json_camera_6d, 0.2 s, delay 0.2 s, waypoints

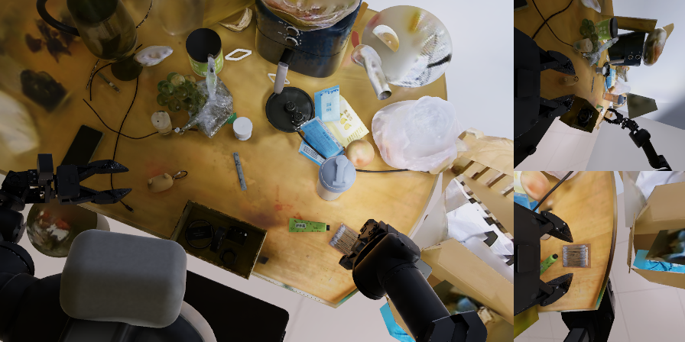R 246 190 1372, -14 16 98, -58 78 -21, 78. L -322 23 1321, 91 -8 40, 24 89 -38, 49. Camera 1410, 0 -26 -97
{"right": {"position": [0.246, 0.190, 1.372], "rotation": [0.799, 0.601, 0.013, -0.585, 0.783, -0.213], "gripper": 0.078}, "left": {"position": [-0.322, 0.023, 1.321], "rotation": [0.330, -0.445, -0.833, 0.242, 0.892, -0.381], "gripper": 0.049}}

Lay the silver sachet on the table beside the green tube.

{"right": {"position": [0.198, 0.160, 1.325], "rotation": [0.718, 0.696, -0.005, -0.685, 0.706, -0.178], "gripper": 0.079}, "left": {"position": [-0.322, 0.023, 1.321], "rotation": [0.333, -0.444, -0.832, 0.242, 0.893, -0.380], "gripper": 0.050}}
